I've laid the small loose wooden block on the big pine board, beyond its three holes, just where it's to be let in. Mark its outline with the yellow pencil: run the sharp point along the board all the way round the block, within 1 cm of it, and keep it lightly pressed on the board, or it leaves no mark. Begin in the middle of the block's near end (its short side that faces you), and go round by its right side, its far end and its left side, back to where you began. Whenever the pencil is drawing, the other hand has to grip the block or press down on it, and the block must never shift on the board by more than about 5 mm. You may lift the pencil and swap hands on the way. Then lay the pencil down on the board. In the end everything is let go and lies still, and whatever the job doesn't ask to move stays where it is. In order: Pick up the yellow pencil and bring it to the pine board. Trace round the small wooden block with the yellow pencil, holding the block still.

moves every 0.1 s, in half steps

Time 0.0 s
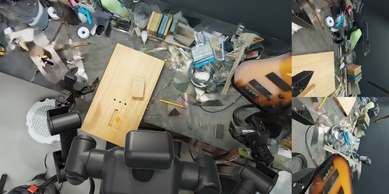C584 R612809254482560578598502521108e567771139 L429807313536558573590498457109e413795194

L503500500500508500495
L507498498500518500495
L516502492500528500486
L531508485500534500488
L545516479500534503483
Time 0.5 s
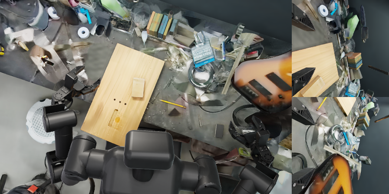C584 R612809254482560578598502521108e567771139 L435807311552557563578498438095e407792194

L558518475499534504488e456476495
L543514482499522502493e468482499
L540514482498518503489
L558518475498524503491
L562516476499526504493
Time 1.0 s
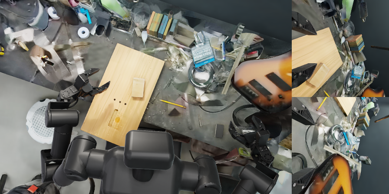C584 R612809254482560578598502521108e567771139 L449810306563559550562500422078e400788194

L560520475498524506489
L564520473498524506491
L569518474499524504493
L542508486500514503500
L542508486500514503491
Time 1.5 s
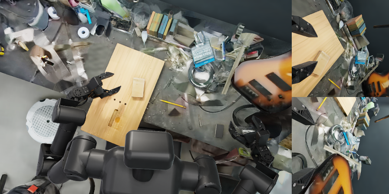C584 R612809254482560578598502521108e567771139 L463814300568562538548501412067e396787199

L556514481501518506492
L569518474500522507494
L543510485499514504500
L543508485499512504492
L556514481500516507492
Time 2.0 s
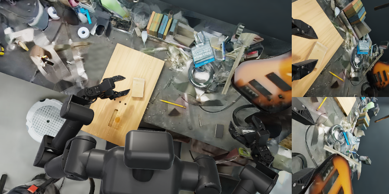C584 R612809254482560578598502521108e567771139 L476818295570566528535503406057e393787206

L570516475500522507494
L542508486499514504500
L541512485499512504492
L554518480500514507492
L567520472499520509494
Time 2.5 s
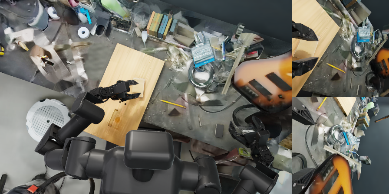C584 R612809254482560578598502521108e567771139 L490822290569570517521503402047e394788218

L541510485499512504500
L541510488500512507492
L553520482500516510492
L569518476500520510494
L542512486498512506500
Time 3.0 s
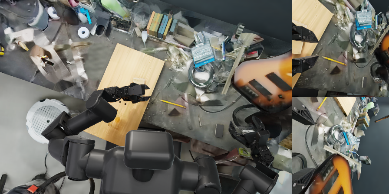C584 R612809254482560578598502521108e567771139 L502826285565575508508504400039e400790231

L543510485500512507494
L553520482500516510494
L569520474499520512500
L539512487500512507500
L541512488501514508500
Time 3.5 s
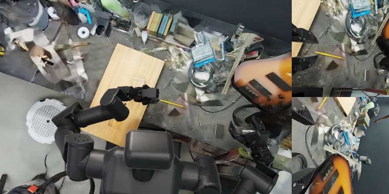C584 R612809254482560578598502521108e567771139 L514830281560580500496503400033e409790244

L549522484499516514500
L559518481499518514500
L537512490503512510500
L528514493503510510500
L526516492501512513500
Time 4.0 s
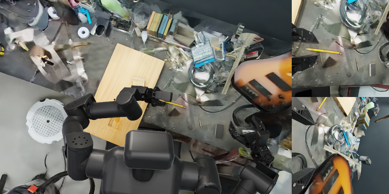C584 R612809254482560578598502521108e567771139 L524834277551586493484502401033e421789254

L528512493502512511500
L521510498501508508500e535496516
L515510496500506507500e529500508
L514508495501506506500
L510504497502504504500
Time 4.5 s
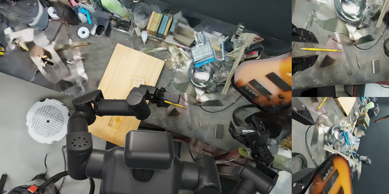C584 R612809254482560578598502521108e567771139 L529837275544589490477501403033e429787259

L508506499501504506500
L507508498500506507500
L507508500501508508500
L506508499501508508500
L504504501501504506500
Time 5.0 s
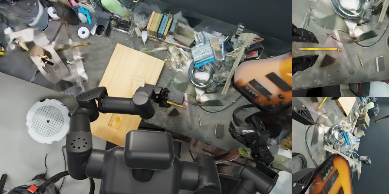C584 R612809254482560578598502521108e567771139 L530838275538592488472500404033e433785263

hold
hold
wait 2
L504512498
L508522496
L513534492
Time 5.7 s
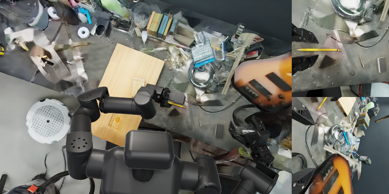C584 R612809254482560578598502521108e567771139 L531841275538592489472500404033e434785263

L516538492
L511530491
L508524493
L509522494
L508522496
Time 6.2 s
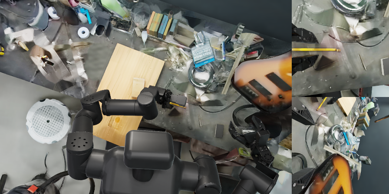C584 R612809254482560578598502521108e567771139 L534848274537592489472500404033e436788260

L505514496
L504512498
L507510498
L505512496
L504508498
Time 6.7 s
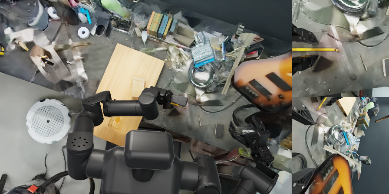C584 R612809254482560578598502521108e567771139 L535851274537592489471500404033e437788258

L504508498
L507508498
L505508496500500500478
L502506497500500500478
L500504497500500500474
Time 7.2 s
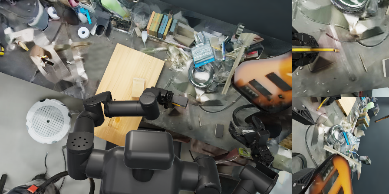C584 R612809254482560578598502521108e567771139 L536852273538592489471500404012e438789258

L498504499500500500484
L498504499500500500493
L497506500500500500493
L496506499500500500493
L496504499
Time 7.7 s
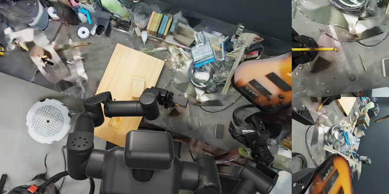C584 R612809254482560578598502521108e567771139 L537852273538592489471500404008e438789258

L496504499
L496506499
L496506499
L496506499
L496506499
L496506499
L496504499
L496504499
L496504499
L496504499
L496504499
L496504499
L489480502499502502493
L480456503499504502493
L461428516501512498493
L439414522502520497493
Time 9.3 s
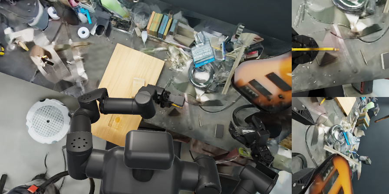C584 R612809254482560578598502521108e567771139 L531845273536592485467497406008e434786261

L432430532504518498493
L443448528504516498493
L445458522502514497493
L467470515502508497493
L463476517502508497493
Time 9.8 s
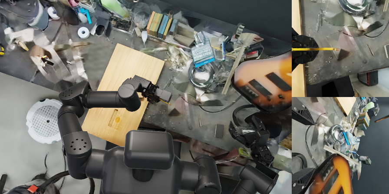C584 R612809254482560578598502521108e567771139 L514834278534592481455499411008e416777266

L449474515501512498493
L436474527503510500493
L467480515502508497493
L464484516501506498493
L449484515501510498493
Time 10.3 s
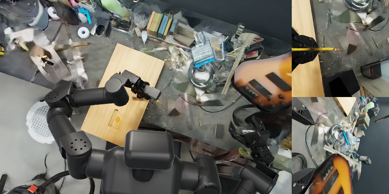C584 R612809254482560578598502521108e567771139 L501830282533592479448499415008e404772265

L433486523501510498493
L463490513501508498493
L462494514501508498493
L447494515501512498493
L428494527500508500493
